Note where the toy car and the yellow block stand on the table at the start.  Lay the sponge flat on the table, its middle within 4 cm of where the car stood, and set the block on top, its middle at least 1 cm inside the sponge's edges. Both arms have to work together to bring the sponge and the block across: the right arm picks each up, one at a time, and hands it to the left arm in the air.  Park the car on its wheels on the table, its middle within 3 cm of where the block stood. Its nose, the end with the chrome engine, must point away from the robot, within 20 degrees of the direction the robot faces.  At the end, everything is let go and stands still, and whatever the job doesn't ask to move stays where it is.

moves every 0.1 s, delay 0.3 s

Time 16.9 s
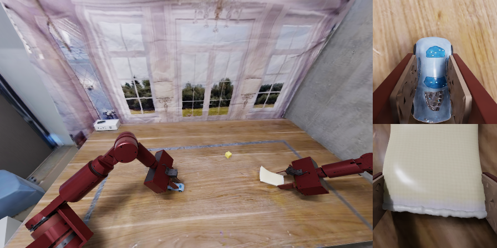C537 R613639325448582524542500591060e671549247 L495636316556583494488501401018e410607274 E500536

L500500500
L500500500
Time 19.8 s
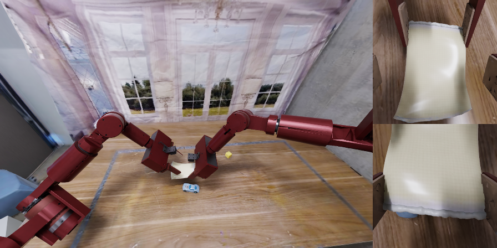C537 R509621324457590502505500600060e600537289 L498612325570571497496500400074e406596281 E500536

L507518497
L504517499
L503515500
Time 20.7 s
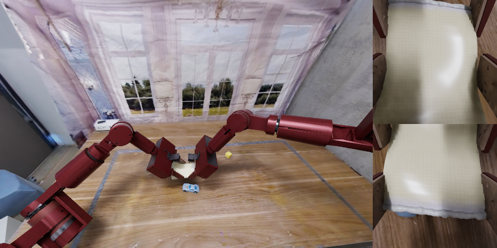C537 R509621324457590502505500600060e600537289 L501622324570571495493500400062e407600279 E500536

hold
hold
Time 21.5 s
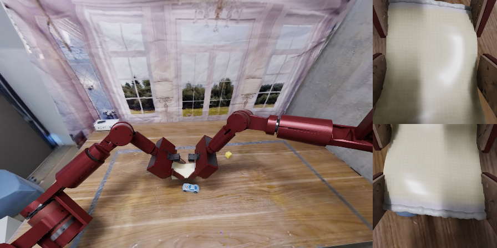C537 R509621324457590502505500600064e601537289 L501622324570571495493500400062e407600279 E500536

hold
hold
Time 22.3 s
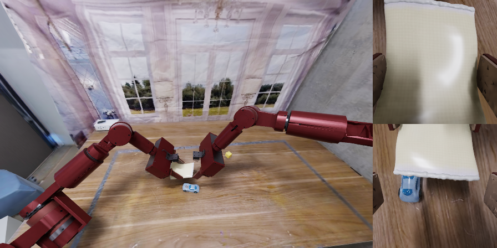C537 R515616325457590503508500600073e607534287 L497623325569572496494500400062e405600279 E500536

R555515537503528504471 L463526509500494506490
R554515536503528504471 L476531506500497503490
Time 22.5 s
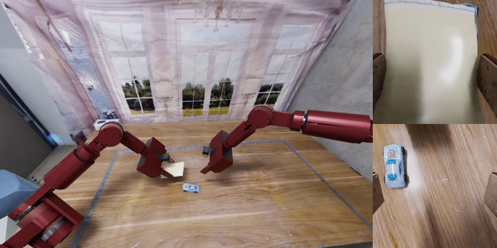C537 R526617331456589512525499597073e615532285 L486626328564577500501500400062e399601278 E500536

R554515535503529504491 L488523503
R555515536503528504500 L497513500
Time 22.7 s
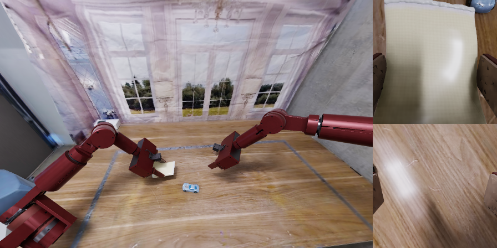C537 R537620339457587524546499589064e623531283 L476631331560580504507500400062e394603277 E500536

R542511529503522503500 L500505500
R532509521502517502500
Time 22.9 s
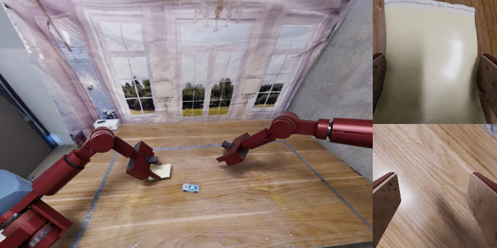C537 R549623347461585535565499576047e628531281 L472637331558581505509500400062e392605275 E500536

R517505511501508501500
R504501502
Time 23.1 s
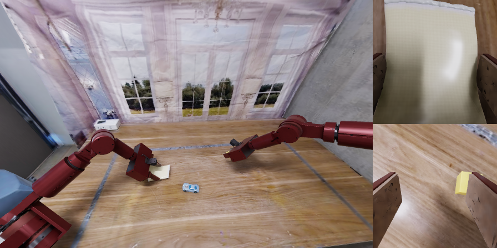C537 R560626354466583544579500561046e630530280 L472639332558581505509500400062e391606274 E500536

hold
hold
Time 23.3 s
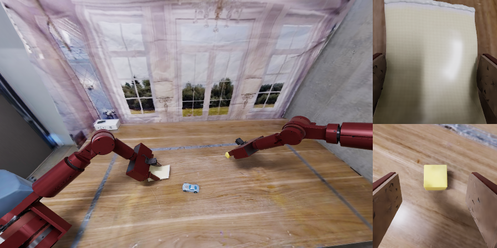C537 R566628358470582548585500552045e630530280 L472639332558581505509500400062e391606274 E500536

R496515501 L500500500500501500514
R491530501500499500500 L500500500500500500513
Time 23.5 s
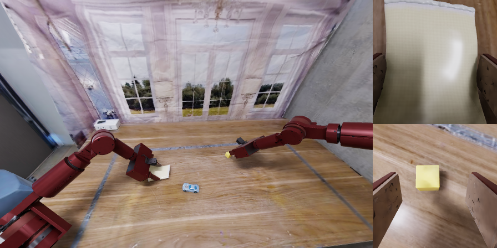C537 R567628359471582549585500552045e631530280 L472639332558581505509500400062e391606274 E500536

R494527500
R499519499
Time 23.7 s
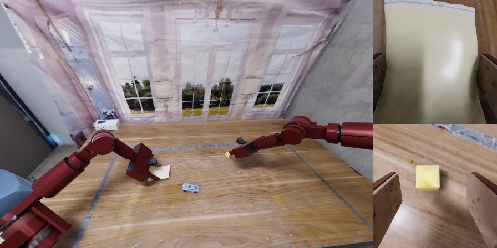C537 R567629359471582549585500552045e630530280 L472639332558581505509500400066e391606274 E500536

R500509499500500500466 L500485500
R500502499500500500466 L500469500
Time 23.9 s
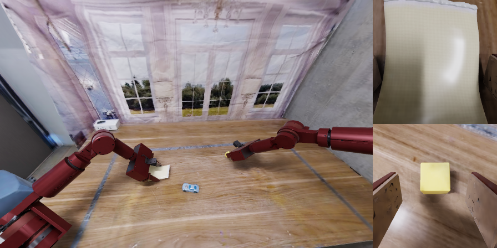C537 R564635359470582548585500553045e628534282 L472639332558581505509500400075e391606274 E500536

R500500500500500500487 L495464500
R500500501500500500487 L490466499
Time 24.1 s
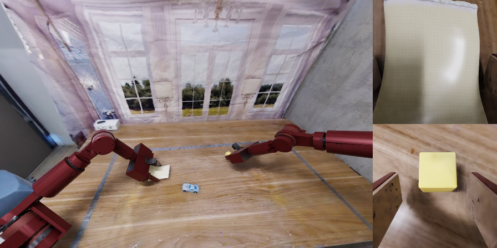C537 R564638359470582548585500553035e628536283 L471639331557582505509499400075e391605274 E500536

R500500500500500500487 L493480500
L498495500
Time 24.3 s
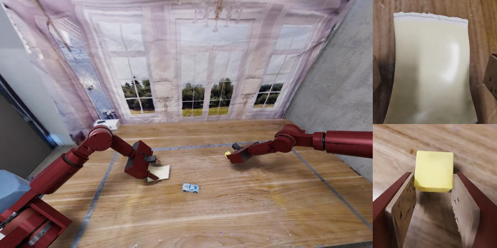C537 R564638359470582549585500553024e628536283 L471632331557582505509499400075e391603276 E500536

hold
hold
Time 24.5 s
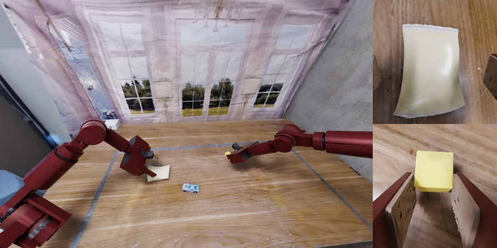C537 R564638359470582549585500553024e628536283 L470625331558582505509500400075e390600277 E500536

hold
R494488497 L510495500500503500470
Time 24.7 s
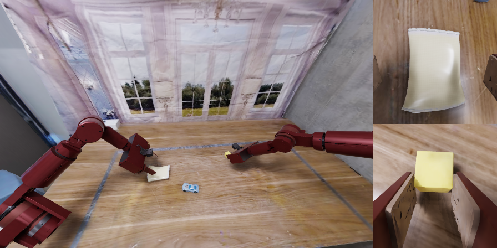C537 R564638359470582549585500553024e628536283 L469624332558581506509500400075e390599278 E500536

R488476495 L521491499500506500470
R477469490501495500490 L535485498501509500490
R466467485501491500490 L544481498501511500500
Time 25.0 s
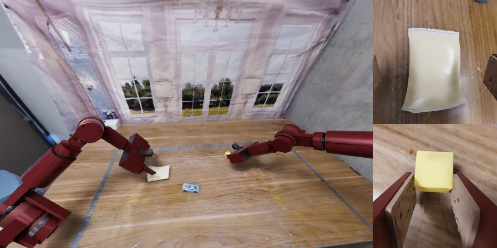C537 R564637359470582548585500553024e627535283 L469624331558582505509500400065e390599278 E500536

R457479480500484500490 L537484498500509500500
R450491476500478500490 L528487499500507500500
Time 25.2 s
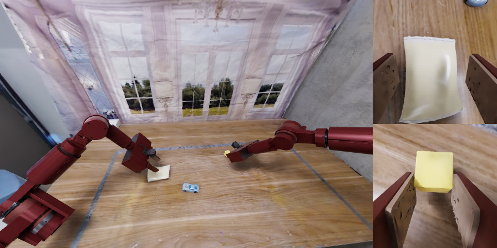C537 R561632357470582548584500554024e626532282 L474623331558582502504499400047e394596280 E500536

R448497473499477501490 L514493500500504500500
R447496475499477501490 L503498500
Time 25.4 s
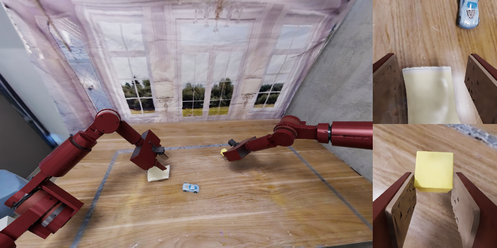C537 R553626354465582546579499562024e625529282 L483619330558582498496500400046e401592283 E500536

R447496474499477500490
R446496473499476500490
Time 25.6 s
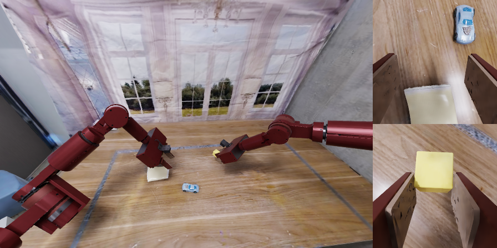C537 R541624348458582539566499575024e624532283 L489616330558582495491500400046e405589285 E500536

R446496474500476501490
R446497473499476501490
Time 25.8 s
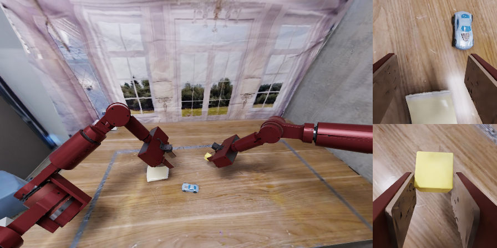C537 R530623343452582530552499586024e621536285 L490616330558582495490500400046e407588285 E500536

R456497478499481500490
R466498483499486500490
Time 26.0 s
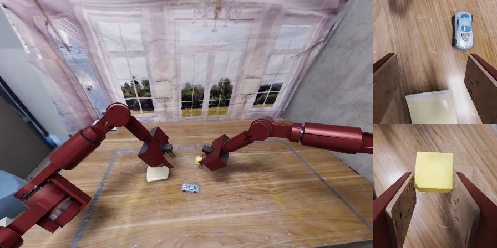C537 R519622337447582521535499594024e616541287 L490616330558582495490500400046e407588285 E500536

R483499491500493500490
R496500497
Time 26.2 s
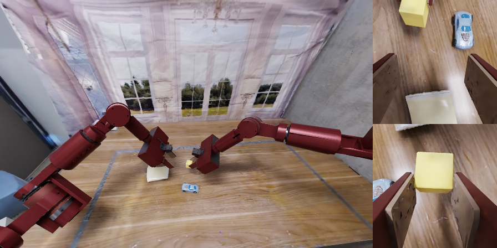C537 R508622332444582511519499598024e609545289 L490616330558582495490500400046e407588285 E500536

hold
hold
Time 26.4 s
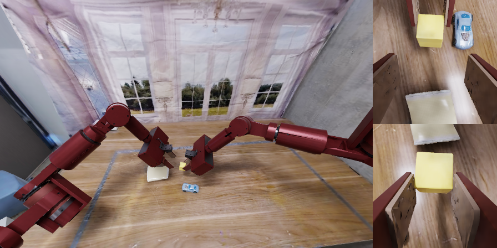C537 R502621329443582506510500600024e604547290 L490616330558582495490500400046e407588285 E500536

hold
hold
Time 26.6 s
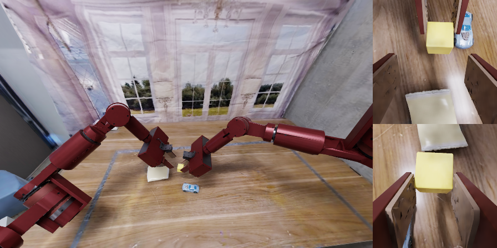C537 R501621328443582505509500600024e603547290 L490616330558582495490500400046e407588285 E500536

hold
L505510496500501500500
L511519493500502500500
L512516495
L511510498
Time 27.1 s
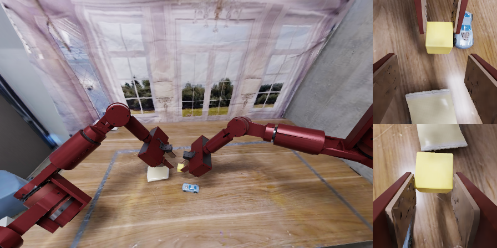C537 R501621328443582505509500600024e603547290 L490616330558582495490500400046e407588285 E500536

L506504499500500500466
L501501499500500500466
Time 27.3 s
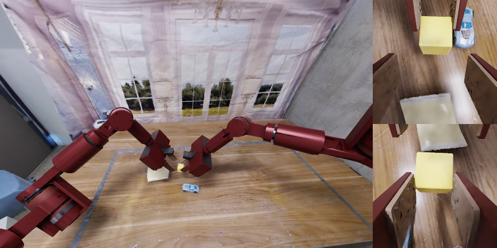C537 R501621328443582505509500600024e603547290 L492620329557582494489500401046e407590284 E500536

L500500500500500500488
L500500500500500500488
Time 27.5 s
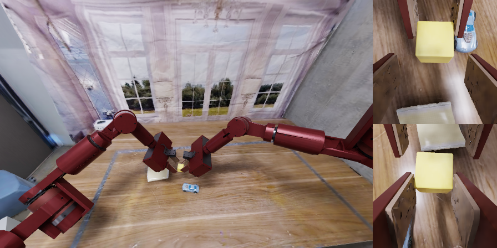C537 R501621328443582505509500600024e603547290 L494622329557582494489500401035e409590284 E500536

L500500500501500500488
hold
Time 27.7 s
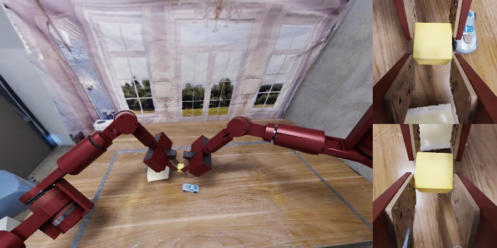C537 R501621328443582505509500600024e603547290 L494622329557582494489500401024e409591284 E500536

hold
hold
hold
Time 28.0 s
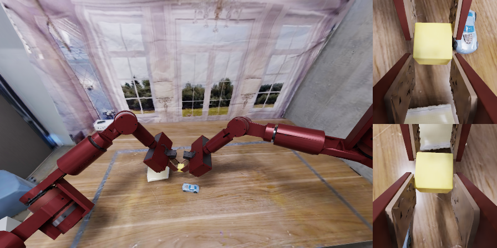C537 R501621328443582505509500600024e603547290 L494622329557582494489501401024e409591284 E500536

R500500500500500500528
R500500500500500500528
R500500500500500500510
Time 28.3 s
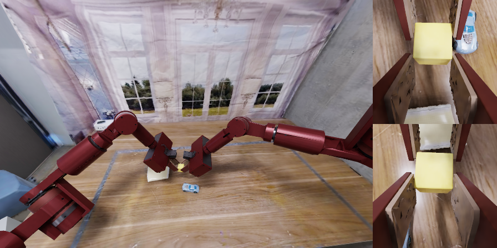C537 R501621328443582505509500600024e603547290 L494622329557582494489501401024e409591284 E500536

hold
hold
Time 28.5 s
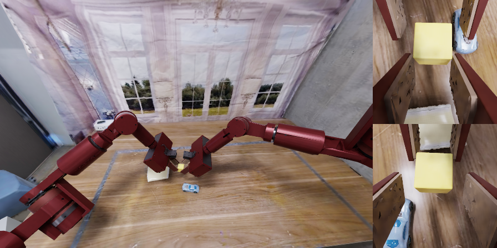C537 R501621328443582505509500600046e603547290 L494622329557582494489501401024e409591284 E500536

hold
R512496499 L486500502
